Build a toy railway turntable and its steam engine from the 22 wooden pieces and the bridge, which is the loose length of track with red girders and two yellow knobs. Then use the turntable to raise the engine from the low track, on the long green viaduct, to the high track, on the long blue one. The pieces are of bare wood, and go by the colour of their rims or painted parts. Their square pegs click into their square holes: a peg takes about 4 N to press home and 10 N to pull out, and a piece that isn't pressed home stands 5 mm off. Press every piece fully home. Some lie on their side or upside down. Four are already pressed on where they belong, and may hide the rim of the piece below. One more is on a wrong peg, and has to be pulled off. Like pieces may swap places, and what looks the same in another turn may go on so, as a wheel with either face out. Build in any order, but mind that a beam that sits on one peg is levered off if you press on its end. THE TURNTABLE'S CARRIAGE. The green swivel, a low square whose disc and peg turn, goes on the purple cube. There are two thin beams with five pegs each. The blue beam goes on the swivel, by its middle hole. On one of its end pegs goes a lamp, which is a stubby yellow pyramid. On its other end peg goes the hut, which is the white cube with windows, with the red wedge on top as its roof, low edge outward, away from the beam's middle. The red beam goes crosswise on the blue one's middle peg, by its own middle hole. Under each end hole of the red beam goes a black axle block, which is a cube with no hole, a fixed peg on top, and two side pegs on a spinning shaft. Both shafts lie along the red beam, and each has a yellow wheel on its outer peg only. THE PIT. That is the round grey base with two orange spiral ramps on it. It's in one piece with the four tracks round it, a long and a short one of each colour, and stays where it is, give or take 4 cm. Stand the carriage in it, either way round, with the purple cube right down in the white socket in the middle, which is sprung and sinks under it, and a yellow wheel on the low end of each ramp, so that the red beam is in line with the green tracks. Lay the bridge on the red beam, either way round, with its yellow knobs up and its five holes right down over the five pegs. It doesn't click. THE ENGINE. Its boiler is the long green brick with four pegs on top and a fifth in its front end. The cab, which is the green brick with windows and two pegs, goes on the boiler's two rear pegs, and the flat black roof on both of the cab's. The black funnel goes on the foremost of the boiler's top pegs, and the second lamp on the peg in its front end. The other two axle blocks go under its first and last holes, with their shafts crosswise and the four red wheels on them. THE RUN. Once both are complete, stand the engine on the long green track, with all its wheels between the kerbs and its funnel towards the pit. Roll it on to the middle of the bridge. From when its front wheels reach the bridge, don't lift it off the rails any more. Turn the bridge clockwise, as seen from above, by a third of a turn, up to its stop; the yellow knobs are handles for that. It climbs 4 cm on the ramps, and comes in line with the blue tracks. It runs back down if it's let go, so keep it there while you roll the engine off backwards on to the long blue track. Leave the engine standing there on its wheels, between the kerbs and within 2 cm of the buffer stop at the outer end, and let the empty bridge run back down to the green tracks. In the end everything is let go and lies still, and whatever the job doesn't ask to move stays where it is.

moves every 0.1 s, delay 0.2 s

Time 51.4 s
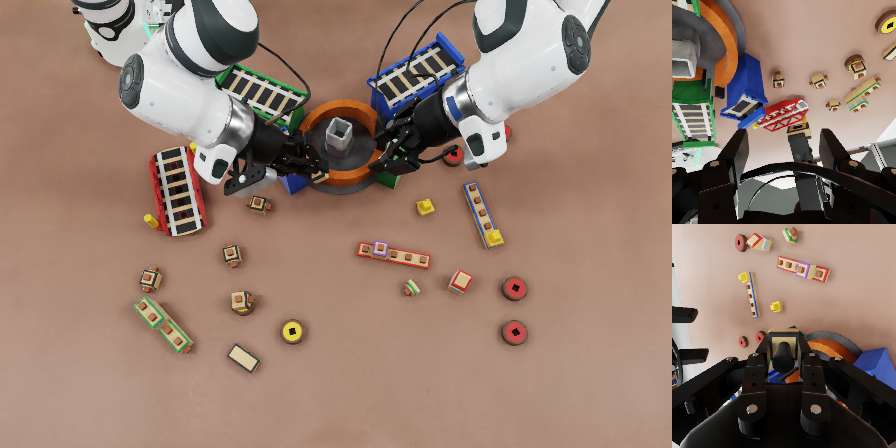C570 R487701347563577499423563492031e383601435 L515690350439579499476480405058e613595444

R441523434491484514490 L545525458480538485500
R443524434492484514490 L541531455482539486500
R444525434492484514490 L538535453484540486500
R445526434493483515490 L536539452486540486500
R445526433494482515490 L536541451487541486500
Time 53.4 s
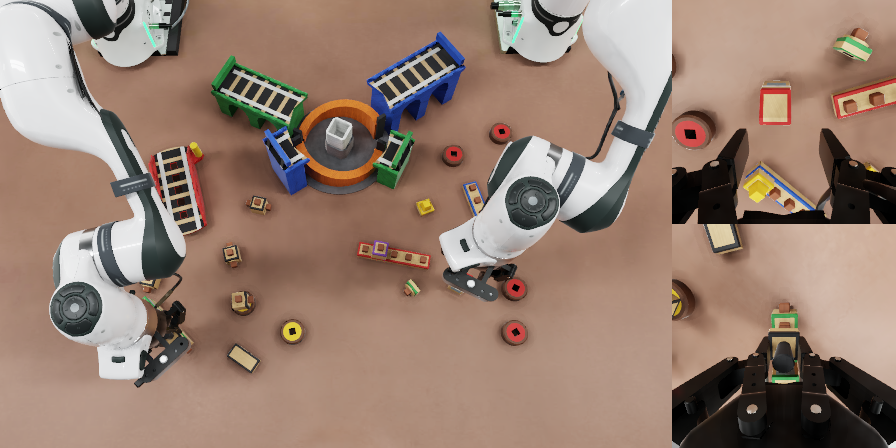C570 R413748281502600501429502430031e383648392 L561739312499600501412499548058e610618407

R506496497499497501490 L502506490
R506496497499497501490 L501506490
R506497497499498502490 L501506492
R506497498 L500505494
R504499498 L500504497
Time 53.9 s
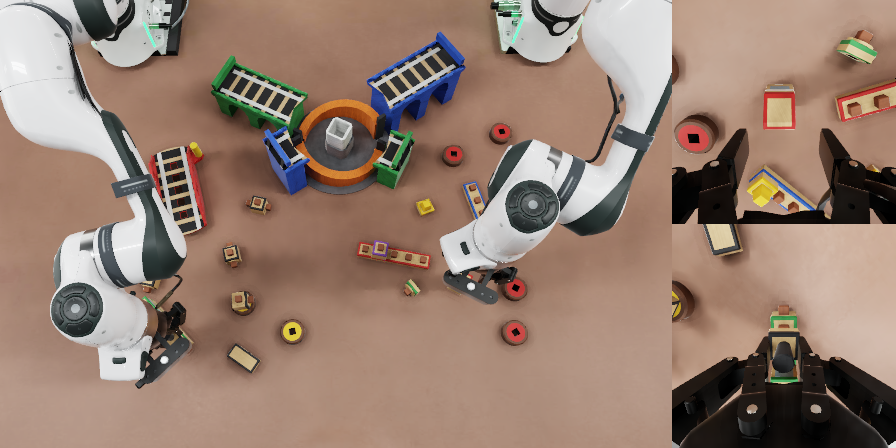C570 R413748280502600501430502429031e383649392 L561740311500600501413499549058e610619406

R502500499
hold
R498501499 L501497502
R498501500 L501497502
L501497502
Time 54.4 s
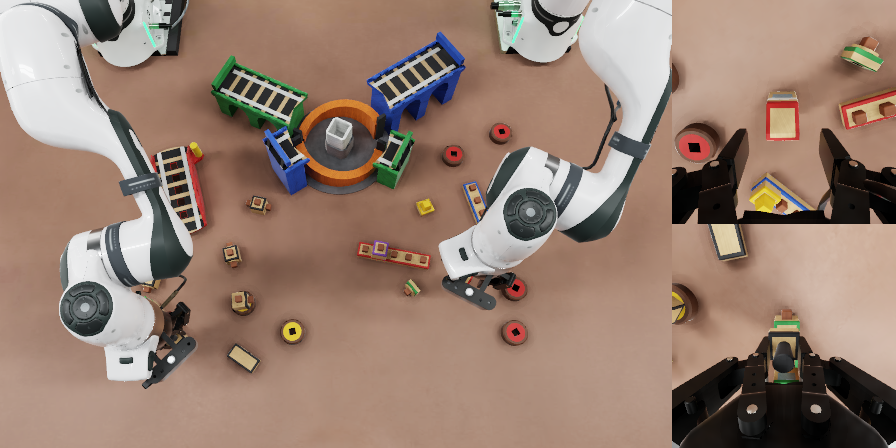C570 R415748280500600500431500428031e385650392 L561742309500600501413499549058e609621405

L501498503
L501498503
L501498502
L501498502
L501498502
R501501500 L501497502
R501503499 L501498502
R501503499 L501498502
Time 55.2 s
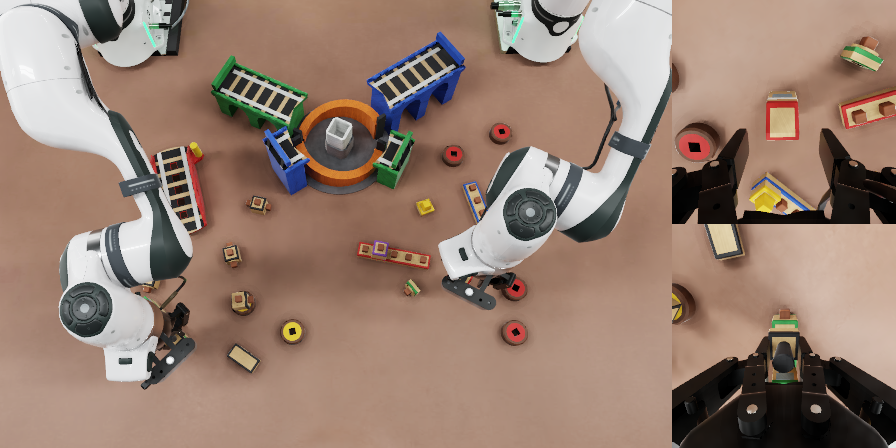C570 R414748280499600500431500428031e384650392 L561742309500600501413499549058e609621405

R501503499 L501499502
R501503499
R501502498 L500501502
R501501498 L500501502
L500501502
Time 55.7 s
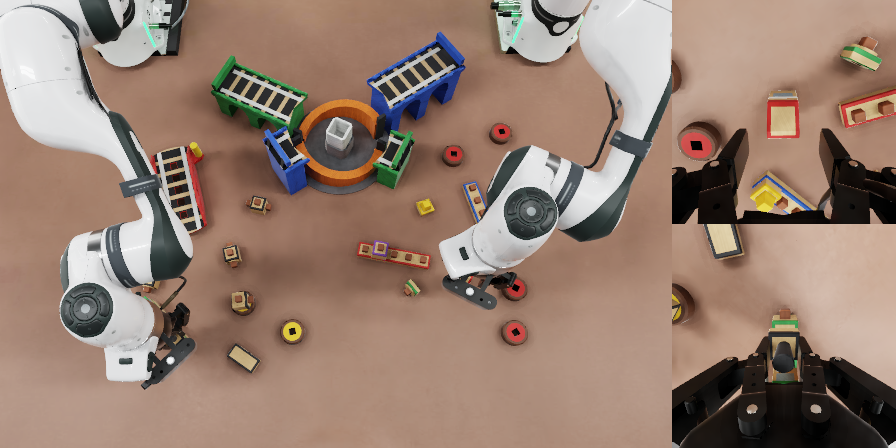C570 R414748280499600500430500428031e384650392 L561741309500600501413500549058e610621405

hold
hold
hold
hold
hold
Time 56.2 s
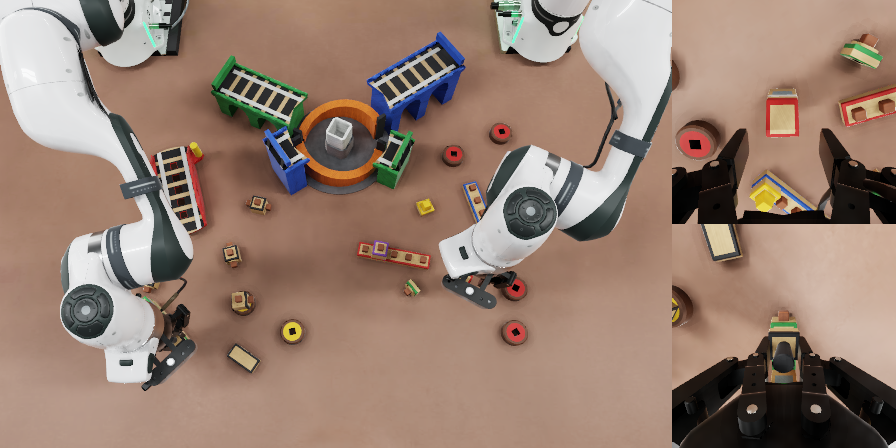C570 R414749279500600500430500428031e384651392 L561741310500600501413500549058e610621405

R501501501
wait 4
R499501500
R499501500
R500502500
hold
hold
hold
R500500500
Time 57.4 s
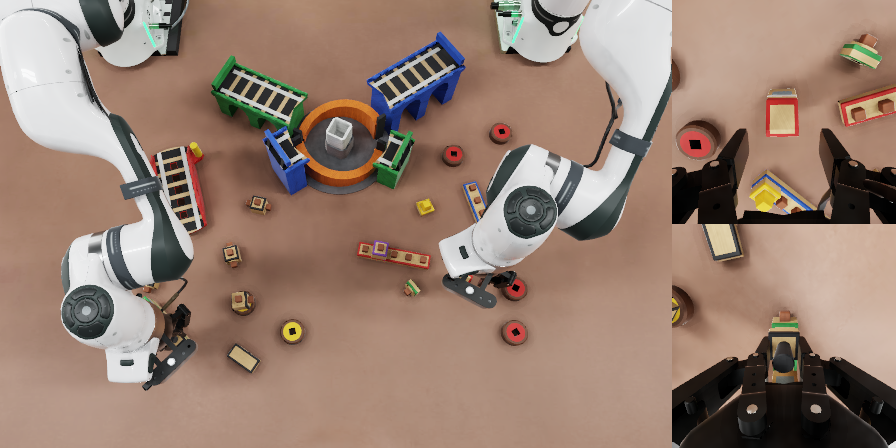C570 R415749279500600500430500428031e384651392 L561741310500600501413500550058e610620405

R500501500
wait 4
R500502500
hold
hold
hold
R500501500
hold
hold
hold
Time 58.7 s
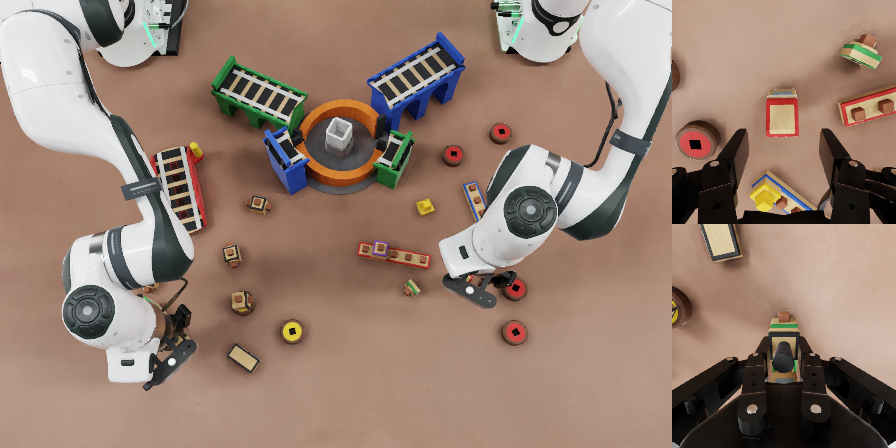C570 R415750279500600500430500428031e384652392 L561741310500600501413500549058e610620405

hold
R500504500
R500508500
R500508500
R500507500
R500505500
R500506500
R500506500
R500506500
R500506500
R500506500
R500504500
R500502500
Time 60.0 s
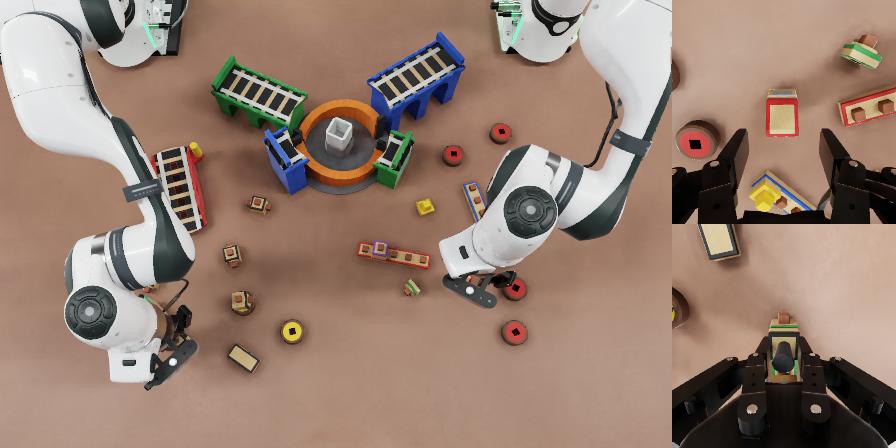C570 R415751279500600500430500428031e384652391 L561741310500600501413500549058e610620405

hold
hold
hold
hold
R500499500500500499527
R500499500500500499527
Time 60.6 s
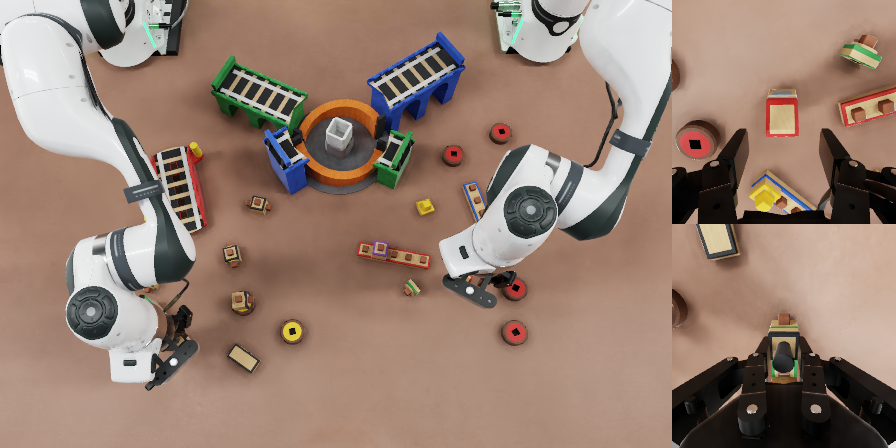C570 R415752279500600500430500428031e384653391 L561741310500600501413500549058e610620405

R500499500500500499527
R500498500500500499517
R501496500500500499505 L500507500
R501495500 L500513500
R501495500 L500519500
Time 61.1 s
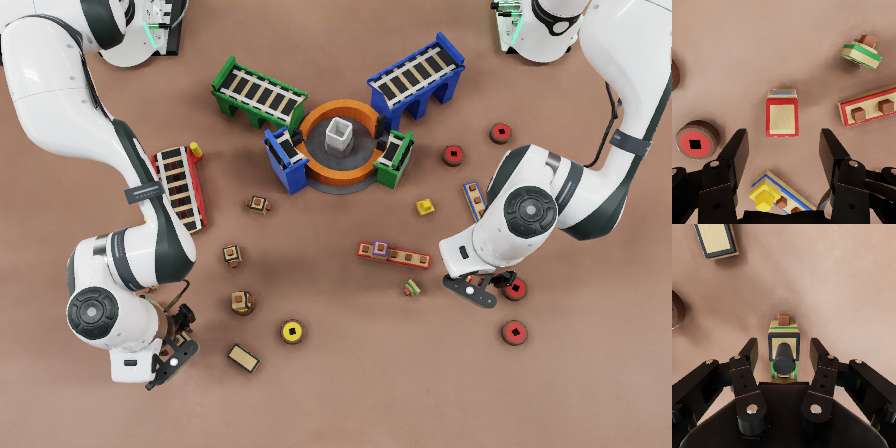C570 R414753279500600500430500428058e384653391 L561741310500600501413500549058e610621405

R501495500 L501523499
R501495501 L501524498
R501496501 L502522497
R500497501 L501517497
R500499502 L501513496
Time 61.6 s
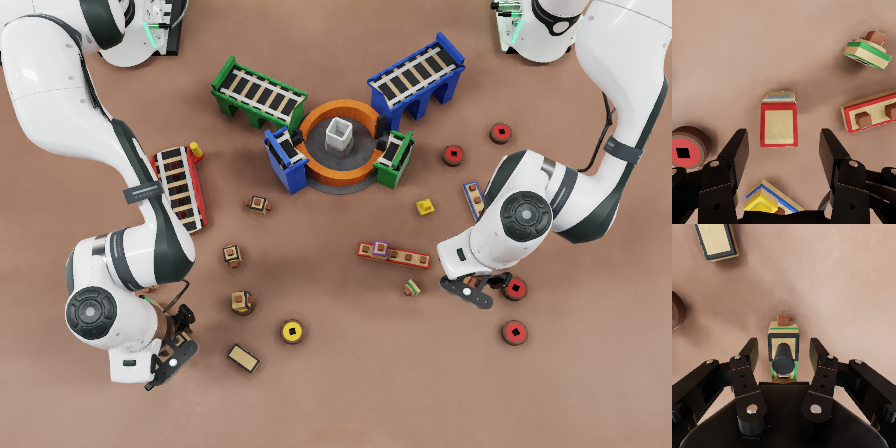C570 R415753279500600500430500428057e384653391 L561747311499600501413499549058e609623404

R500500502 L501509496
R500501503 L502506496
R500501503 L502504495
R500501503 L502503495
R500500502 L502503495
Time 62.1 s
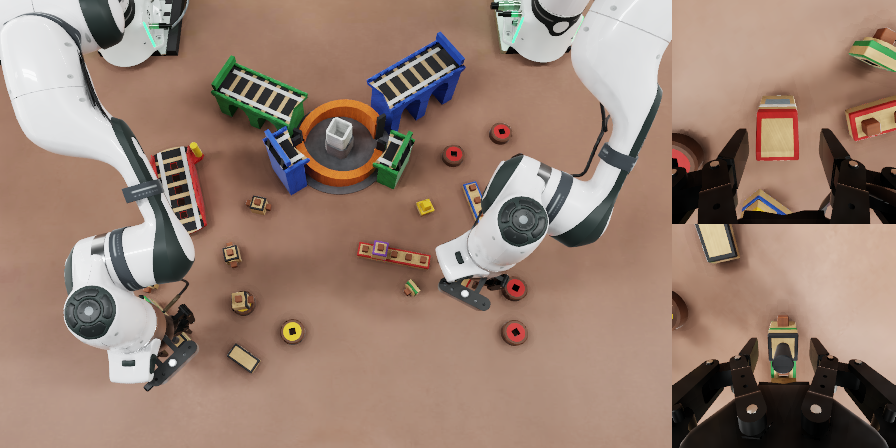C570 R415752279500600499430500428057e384653391 L561751311498600502413498549058e609625402

L501503496
L501503496
L501503496
L501502496499501499460
L500501496499500499460
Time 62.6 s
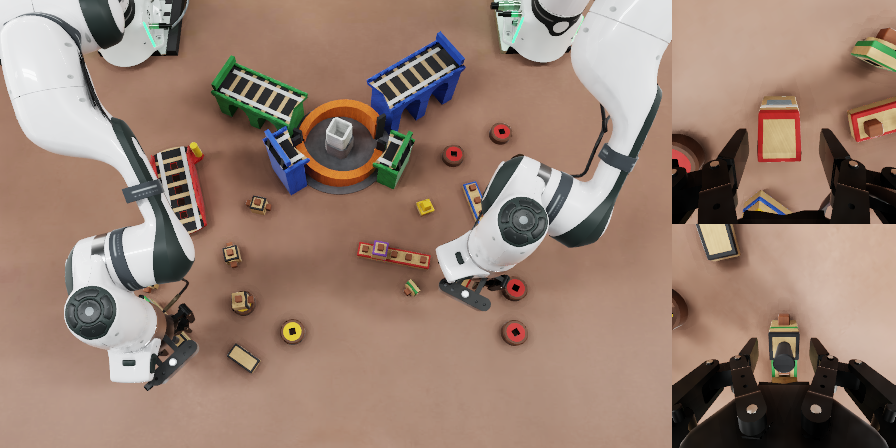C570 R415752279500600500430500428057e384653391 L561751311499600501413498549058e609625402

L500500497499500499460
L499499498499500500460
L499499499500500500469
L500500499500500500469
L500500499500500500469
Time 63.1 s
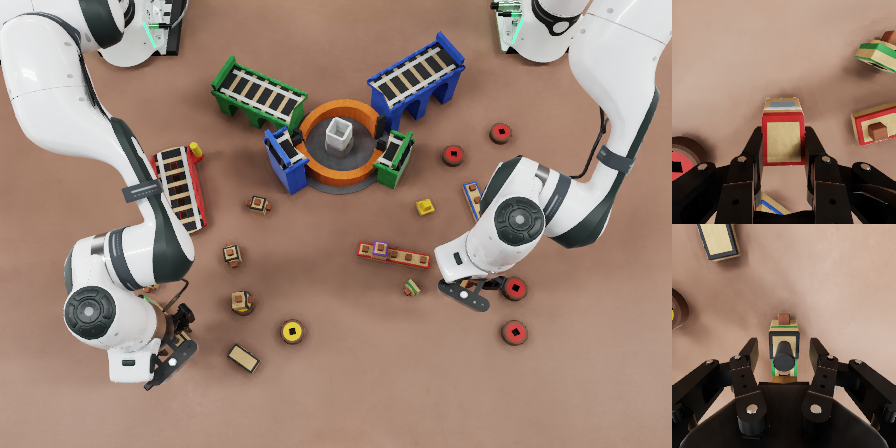C570 R415752279500600500430500428057e384652391 L561752310500600500413500549032e608625402

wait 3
R499490500 L500489501
R499480500 L500479501
R500465500499500499500 L501467503501506500490
R501454500498499498500 L502458507501511500490
R517459500493496490500 L504451518501525500490
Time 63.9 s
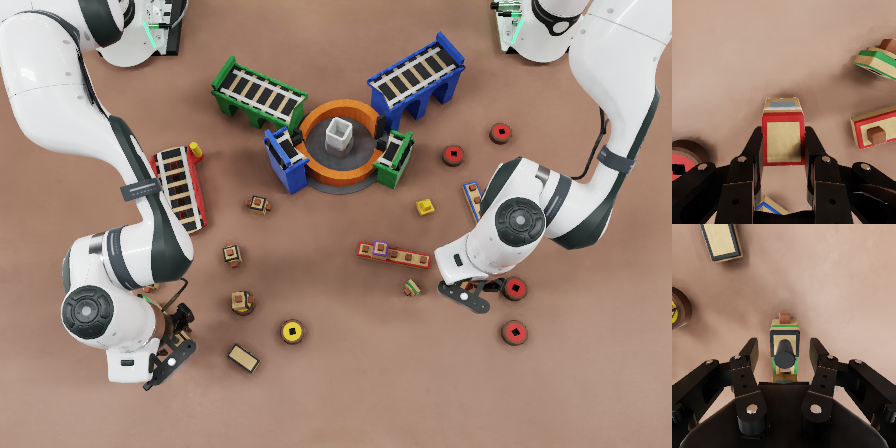C570 R415748279501600500430500428057e384650392 L561750308500600499413500549032e609624403

R532468501488492483500 L508449528501536500490
R550491499483489477500 L513454541502545500490
R559511501480488475500 L518460552502550499490
R554526501481490478500 L520468560502552499490
R545533499484492482500 L521473565501553499490
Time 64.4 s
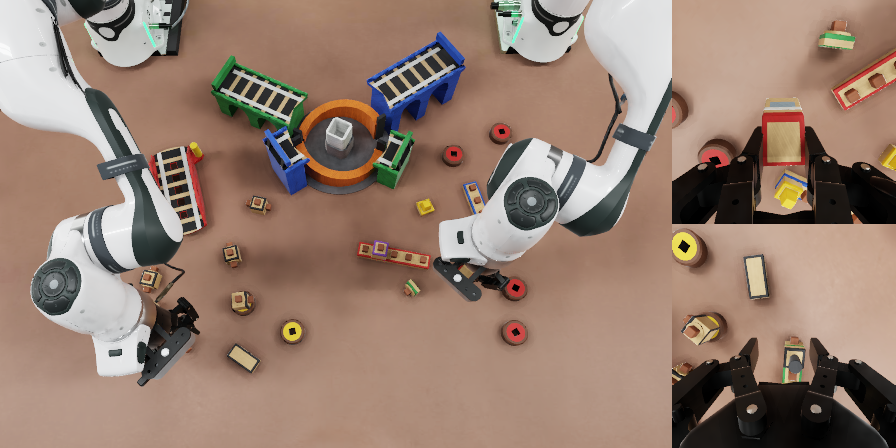C570 R426736276520597487437503422057e381640395 L560736311499600499435500576032e611618408

R529531497488495488500 L522478567501554499490
R519527491491497491500 L522482567500554499490
R511521488494499495500 L522486566500554500490
R508517486497500497500 L521489566500553500490
R505511487498501498500 L521493566500553501490
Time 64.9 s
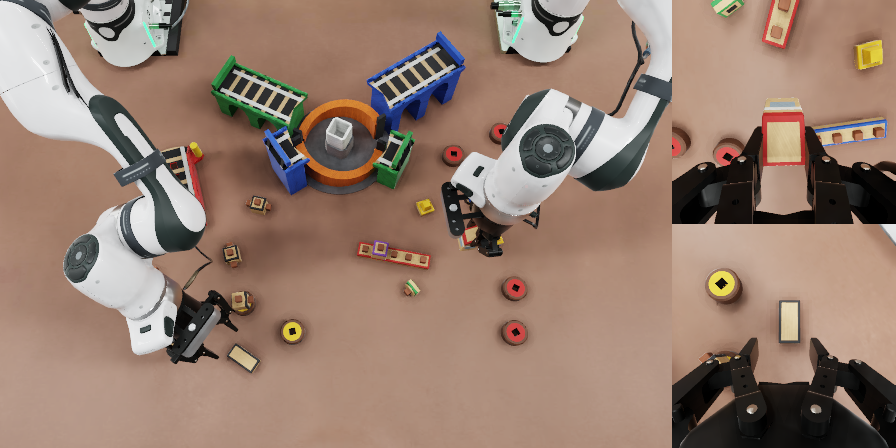C570 R442747277541588475446501416057e378640394 L565728330500600501503499600032e618605421

R505506486498501498500 L520496566500552501490
R504504487498501498500 L521501564500552501490
R504504488498501498500 L521505563499552500490
R503504489 L521512558499551500490
R503505489 L520518554499550500490
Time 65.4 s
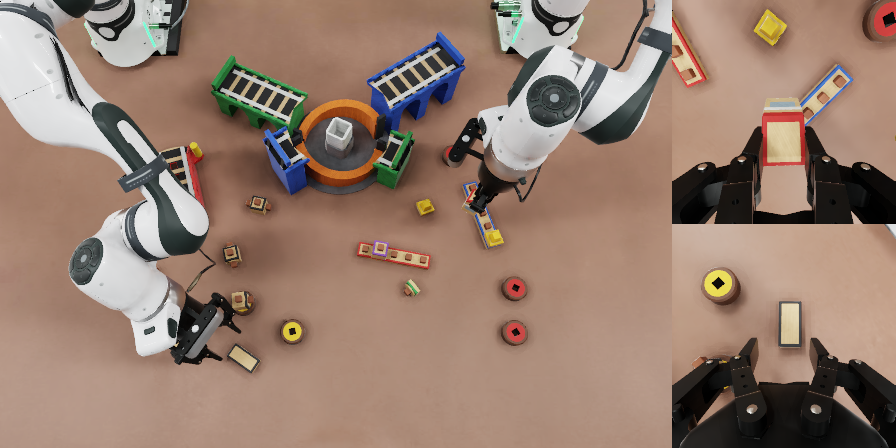C570 R442749277541588475446501416057e378643393 L568728348500600501566499575032e619598434

R502505490 L518522543499543500490
R502504492 L516525533500536500490
R501502495 L513524522500524500490
R501500498 L511524514500515500490
R500498500 L509522509499508500490
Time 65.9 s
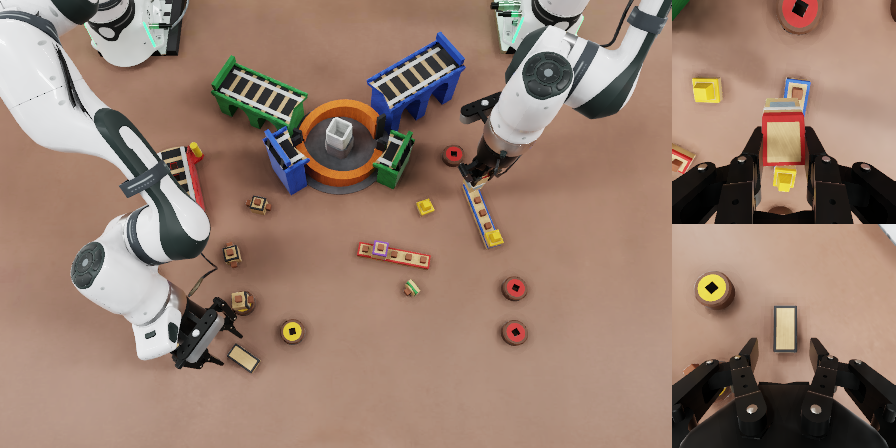C570 R443750274542587473445500416057e378645392 L571736360500600501594499535032e618595440

R500497501 L507521507500505501490
R499498502 L507517506501503501490
R499499503 L508512505
R499499503 L508507505
R499499503 L508504504
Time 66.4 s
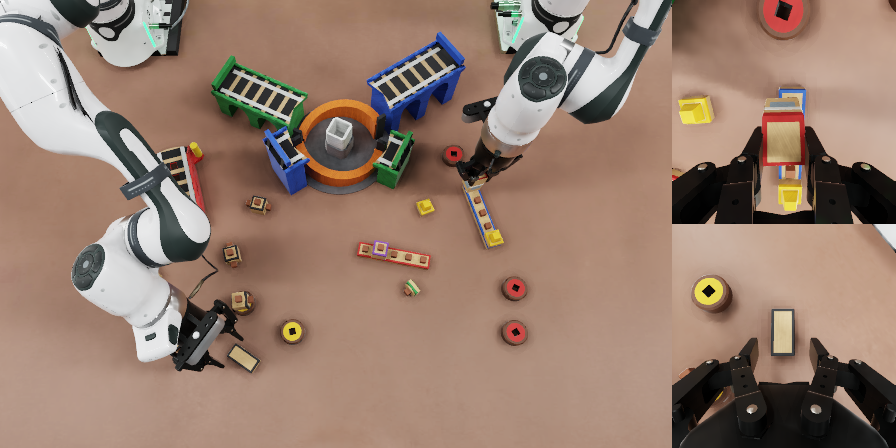C570 R443750273542586472445500416057e378646392 L572742362500600501596500527032e619597437

R499499503 L507503504
R499499503 L507503504
R499499503 L505502504
R499499503 L503501504
R499499503 L501500503
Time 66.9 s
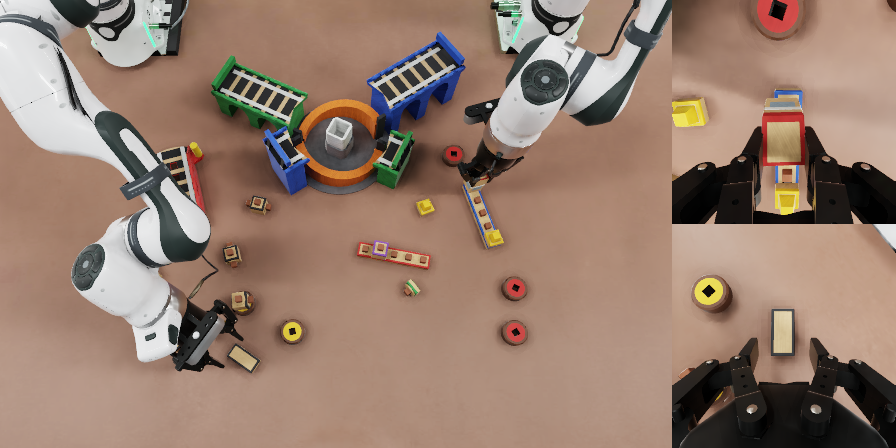C570 R444750273542586472445500416057e378646392 L573743363500600501596500526032e619597436

R499499503 L500498502
R499499503 L500498501
R499499503 L500497500
R499500502 L501497500
L501498499
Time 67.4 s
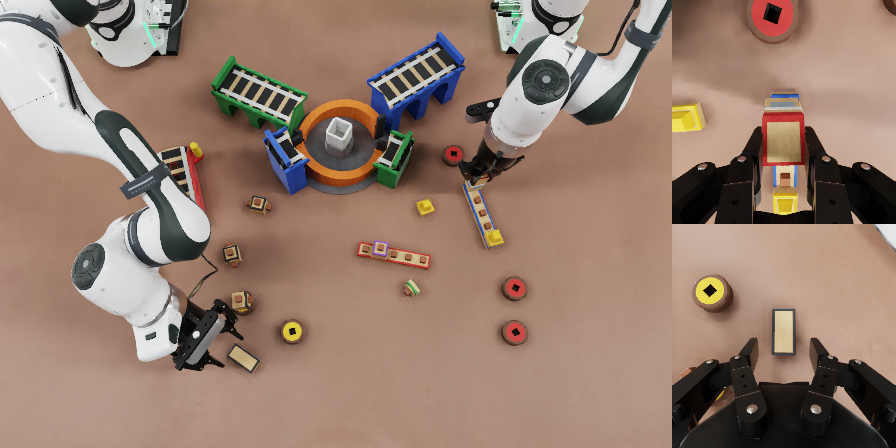C570 R444750274542586473445500416057e378646392 L574743363500600501597500526032e620597436

L501498499
L501498499
L501498500
L501498500
L501498500
hold
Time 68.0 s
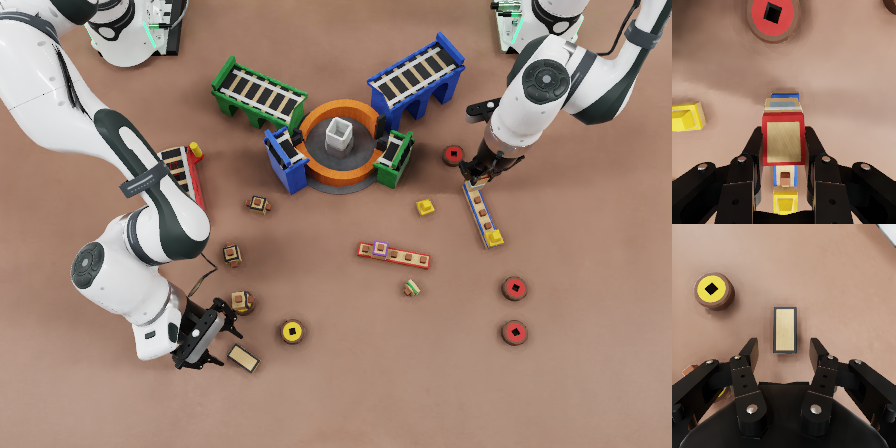C570 R443750274542587473445500416057e378645392 L574743363500600501597500526032e620597436

hold
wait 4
L501504501500500499490
L502507500499500498490
L501507500
L500506499
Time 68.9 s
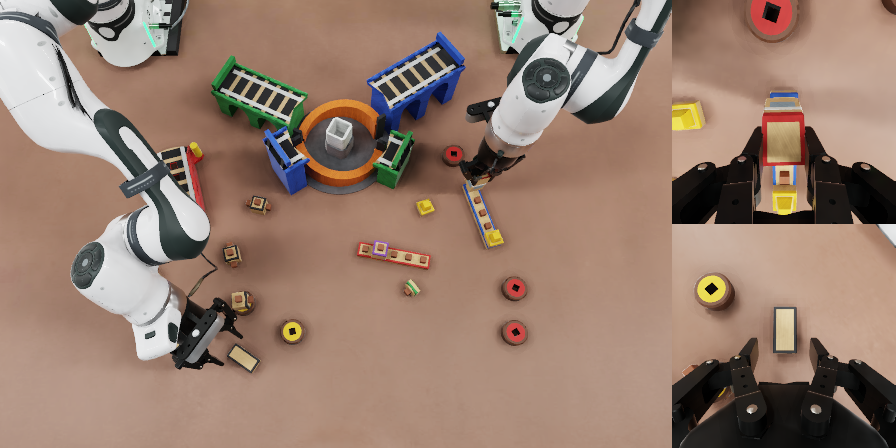C570 R443750274542587473445500416057e378645392 L574743363500600501597500525032e619597436

L498505498
L498504497
L498504497
L497504498
L496504499
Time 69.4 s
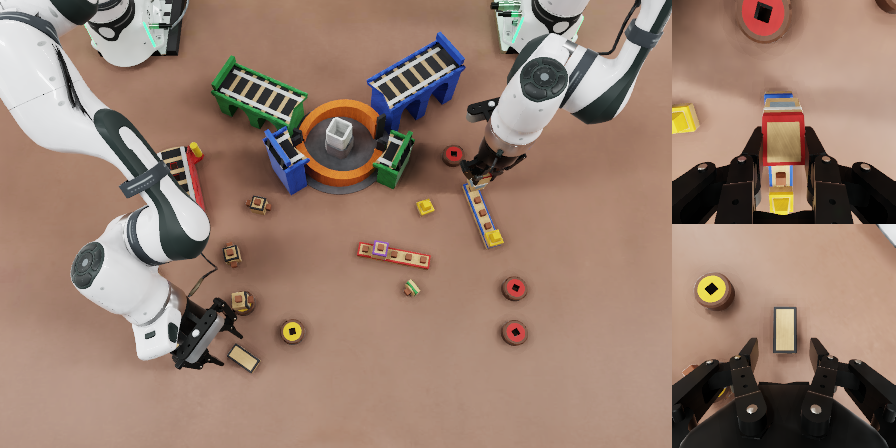C570 R443750274542587473445500416057e378645392 L575743364502600500597498525032e619597436

L496504499
L497504499
L498504499
L499503499
L499501499
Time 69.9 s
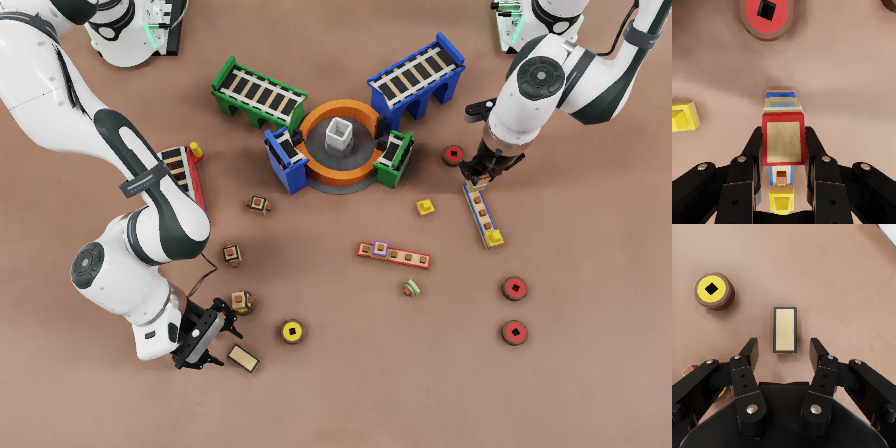C570 R443750274542587473445500416057e378645392 L575744364502600499597498526032e619597436

hold
L499499498
L499498498
L499498498
L499499498
L500499499
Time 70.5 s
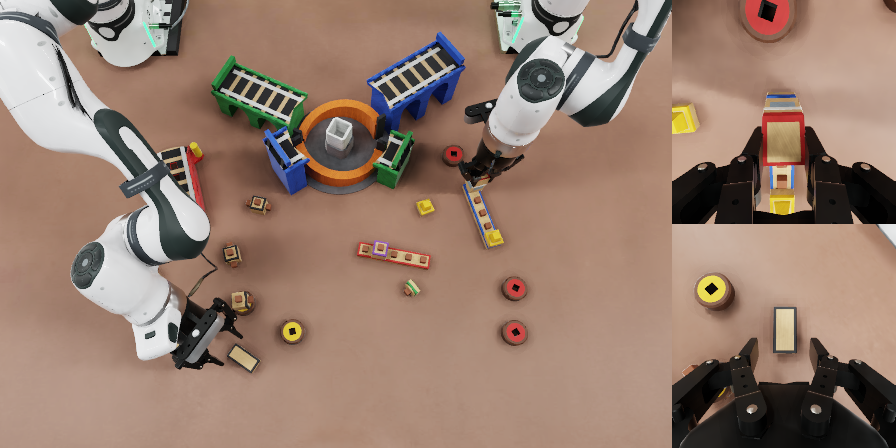C570 R443750274542587473445500416057e378645392 L574745364502600500597498526032e619597435

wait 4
L501501501
hold
hold
L500501500
L500501500
hold
hold
L500501500
hold
L500501500
L500501499
L500501499
L501501499
L501501500
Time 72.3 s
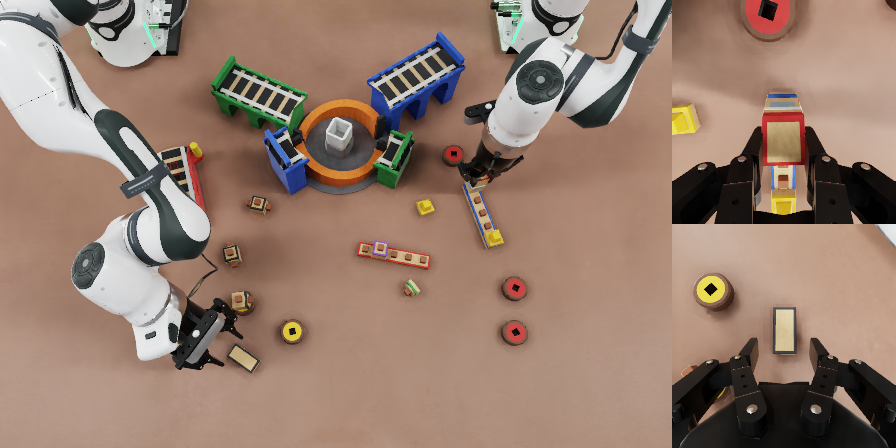C570 R443750274542587473445500416057e378645392 L574745363502600500597498525032e620597434

L500501500
L500501500
hold
L500501500
L500502500
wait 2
L499503500
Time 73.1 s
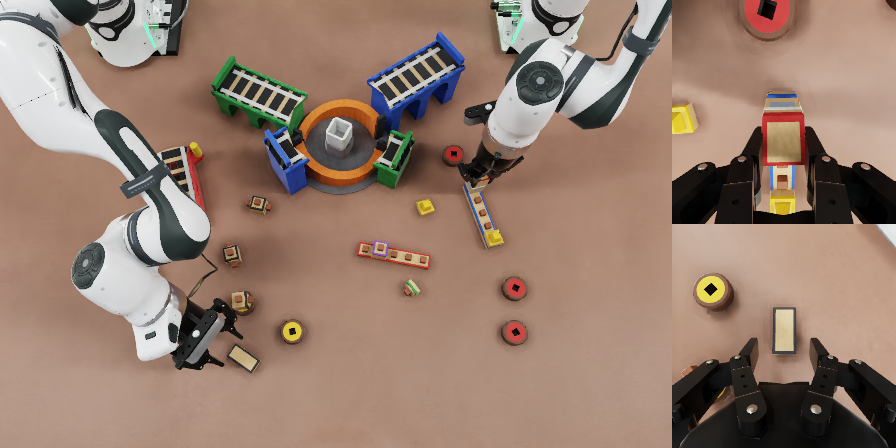C570 R443750274542586473445500416057e378645392 L574745363502600500597498526032e620598434

L499504500
L499505500
L499506501
L499506501
L499506501
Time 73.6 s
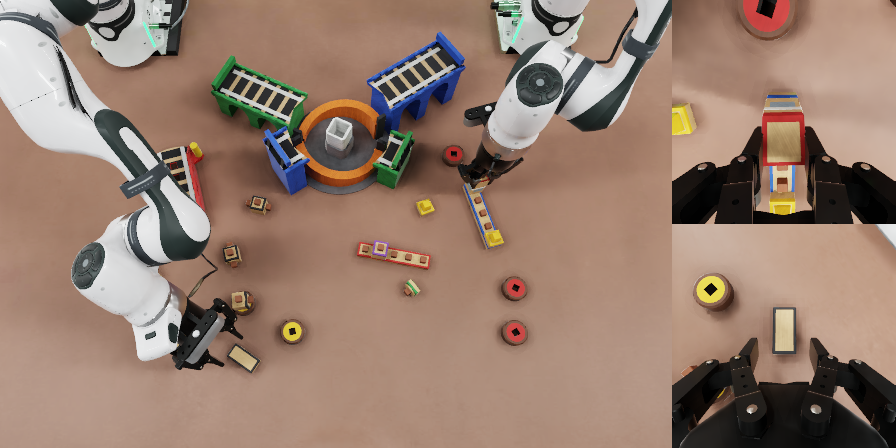C570 R443750274542586473445500416057e378645392 L575747363502600500597498526032e620598433

L499506501
L499506501
L499505501
L499504501
L499504501
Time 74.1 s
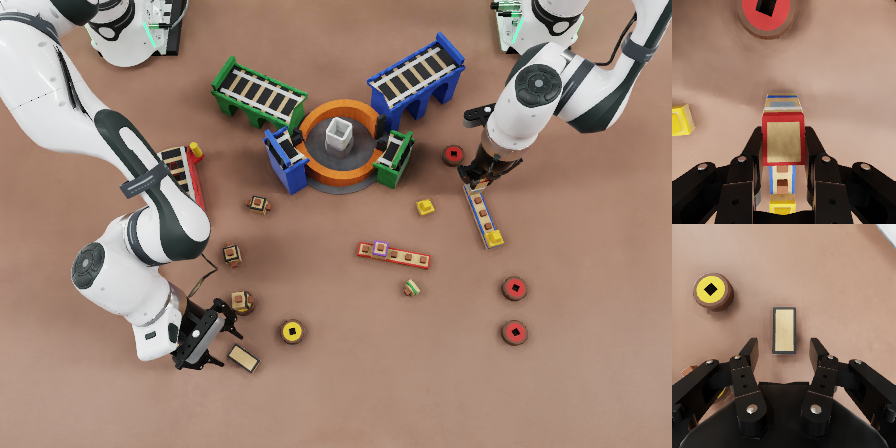C570 R443750274542586473445500416057e378645392 L575748363502600500597498526032e620598432

L499504501
L498502501
L498500501
L499500501
L499500501
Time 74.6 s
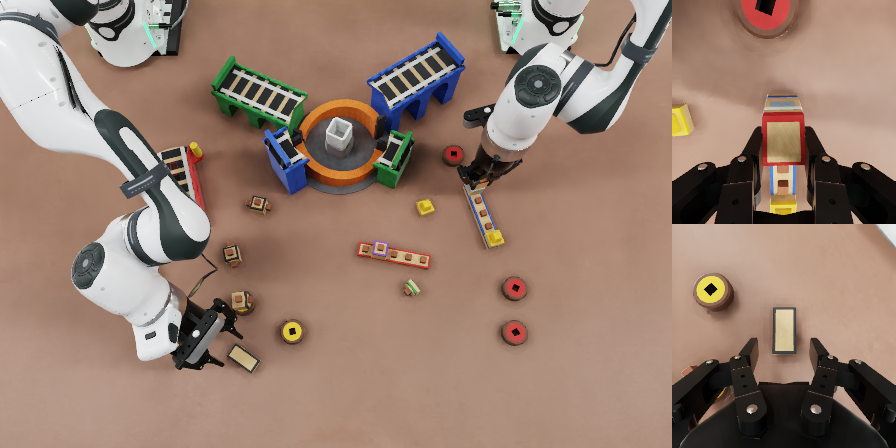C570 R443750274542586473445500416057e378645392 L575748363502600499597498526032e620599432

L499500501
L499500501
L499500501
L499500501
L499500501
L499500502
L499500502
L499500502
L499500502
L499500501
L499500501
L499500501500500500526
L499500501501500500526
L499500501501500500526
L499499501501500500518
R503505498 L500498500500500500506
R506511496 L500497499
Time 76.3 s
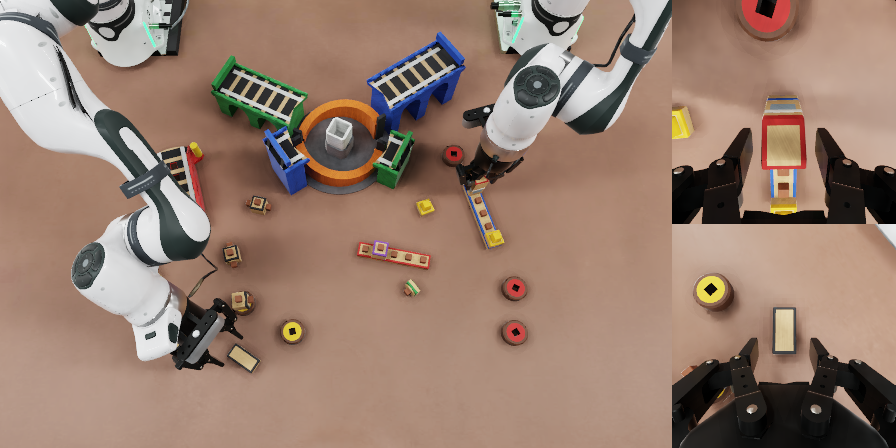C570 R443750274542586473445500416057e379646392 L574748363502600500597498525055e620599431

R508517494 L500497498
R510521492 L500497499
R510521490 L500497499
R509519489 L501498500
R507515490 L502498500
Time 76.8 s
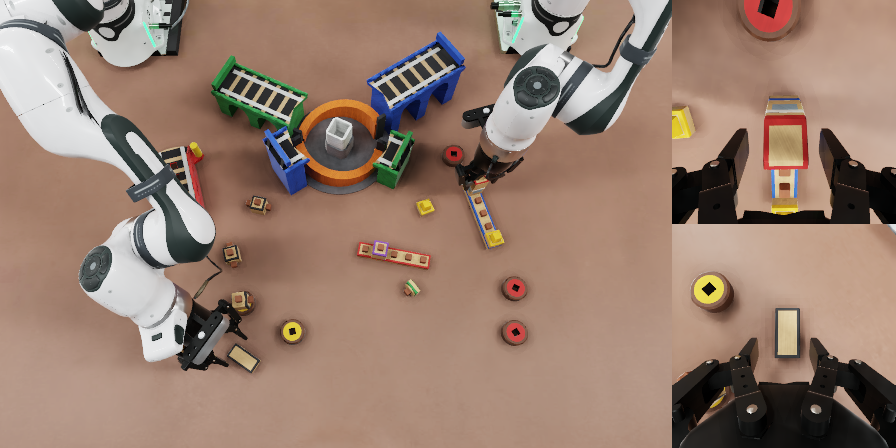C570 R445754274542587473445501416057e380649391 L574748363502600500597498526058e620599431

R505512491 L502498501
R503508492 L502498501
R502506494 L502498501
R501503495 L502498501
R500503496 L502498501
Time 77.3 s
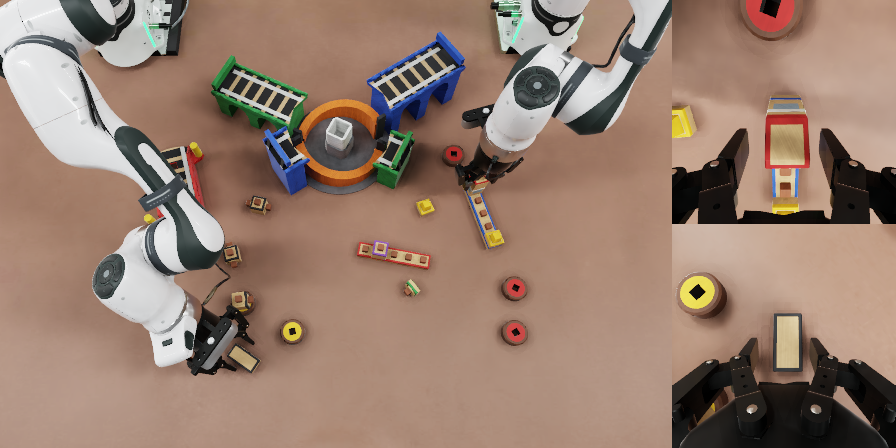C570 R448759272543586473445501416057e382655390 L574748363501600500597499526058e620599431

R500502497 L502498500
R499502498 L502498500
R499502498 L502498500
R499502498 L501498500
R499502499500499501460
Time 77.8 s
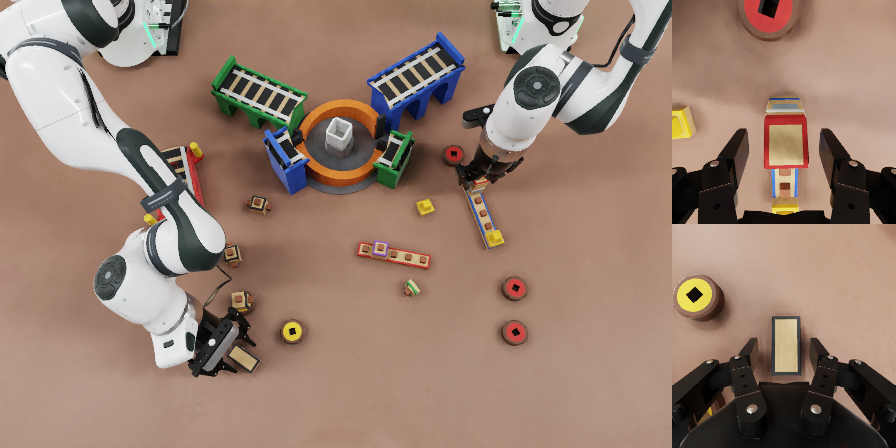C570 R448759271543586472445501417057e382656390 L574748363502600500597498525058e620599431

R499502499500499501460
R499502500500499501460
R499501500500499501462
R499500500500500501469
R499501501500500501469
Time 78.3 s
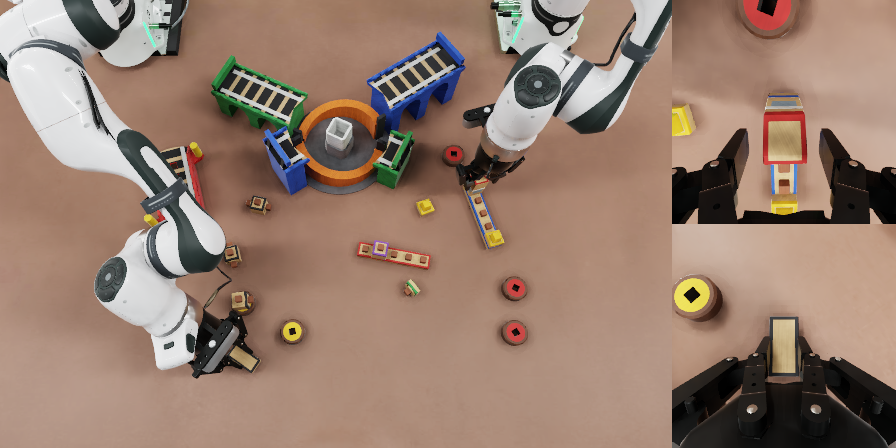C570 R448759271543586473445500416031e382657390 L574748363502600500597498525058e620599432

R499501501500500501469
hold
hold
hold
hold
